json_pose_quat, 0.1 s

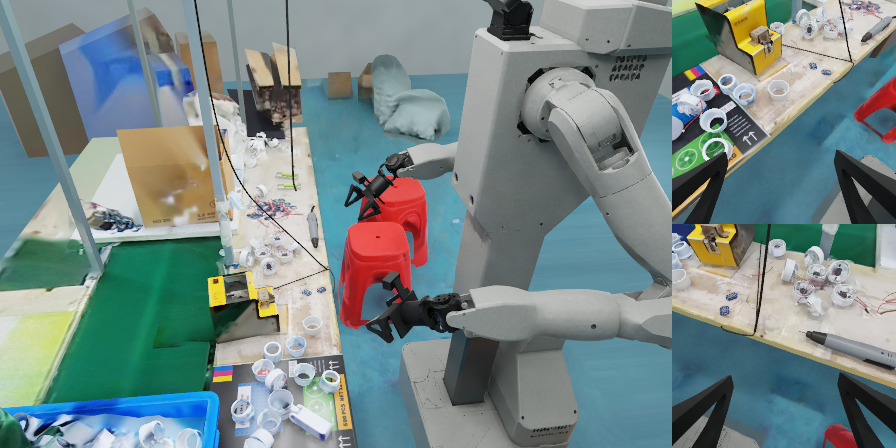R 383 -282 160, 74 28 -62, 35 -94 0, 89. L 398 231 183, 59 -58 -56, -71 -71 0, 90. Base. Camera 608 1043 1024, -10 -82 -56, -99 12 0
{"right": {"position": [0.383, -0.282, 0.160], "rotation": [0.078, -0.885, -0.160, -0.430], "gripper": 0.089}, "left": {"position": [0.398, 0.231, 0.183], "rotation": [0.178, 0.816, -0.339, 0.433], "gripper": 0.090}, "base": [0.000, 0.000, 0.000]}

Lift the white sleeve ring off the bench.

{"right": {"position": [0.383, -0.282, 0.159]}, "left": {"gripper": 0.089}, "base": [0.010, 0.001, 0.000]}
